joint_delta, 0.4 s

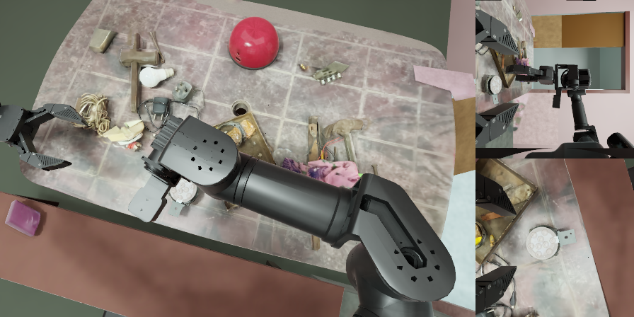R joints -86 -34 96 -113 9 8 84, 380 -13 88, 5 1 -100, 28 96 2, 87. L joints 91 106 48 -90 88 -48 -73, 360 216 203, 0 -100 0, -100 0 -1, 86. Camera 270 -168 761, 25 8 -97, 25 -97 -1

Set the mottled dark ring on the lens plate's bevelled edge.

R467501514656538194452500 L500500500500500500500501
